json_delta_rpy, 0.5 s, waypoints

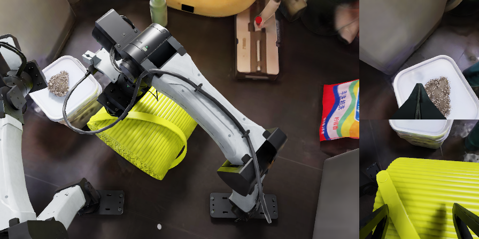R 226 103 278, 0 43 -90, 85 -47 -23, 79. L 310 356 250, 68 27 -68, 38 -93 1, 0. Camera -13 -40 835, 33 1 -94, 2 -100 0

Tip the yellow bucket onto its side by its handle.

{"right": {"position": {"x": 10.7, "y": 14.4, "z": 29.6}, "rotation": {"roll": 6.5, "pitch": -6.6, "yaw": 1.3}}, "left": {"position": {"x": 0.0, "y": 0.0, "z": 0.2}}}
